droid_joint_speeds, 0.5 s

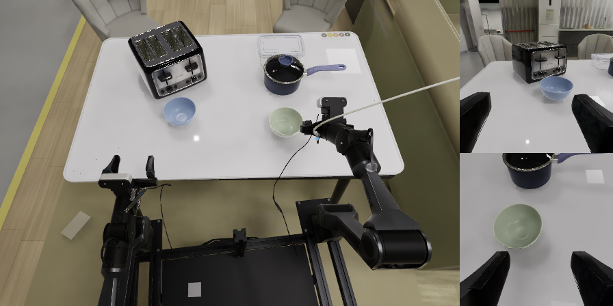R joints -6 56 -36 9 30 -6, 278 -286 199, 70 5 -71, 1 -100 -6, 64. L joints -6 1 3 -1 5 3, 185 290 197, 100 -4 -7, -4 -100 -4, 82. Camera -184 8 910, 47 -1 -88, -5 -100 -2

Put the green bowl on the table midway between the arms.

[-0.05, 0.70, -0.50, 0.08, 0.27, -0.08, 0.36, 0.00, 0.00, 0.00, 0.00, 0.00, 0.00, 0.00]
